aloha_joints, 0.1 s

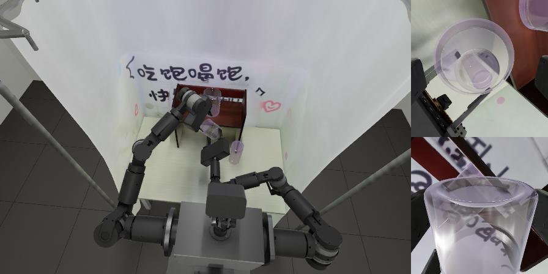R joints -25 114 152 69 -9 -95 68, 526 42 297, 99 8 -8, -12 69 -72, 72. L joints -36 102 18 -26 -129 87 -102, 535 93 383, 30 -26 -92, 83 -41 38, 85. Camera -183 49 1310, 56 3 -83, 9 -100 2
[-0.623, 1.782, 0.308, -0.459, -2.250, 1.522, -1.789, 0.99, -0.433, 1.997, 2.655, 1.200, -0.157, -1.657, 1.181, 0.84]

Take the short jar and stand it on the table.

[-0.633, 1.719, 0.273, -0.614, -2.213, 1.463, -1.855, 1.00, -0.431, 2.000, 2.654, 1.200, -0.157, -1.656, 1.178, 0.79]
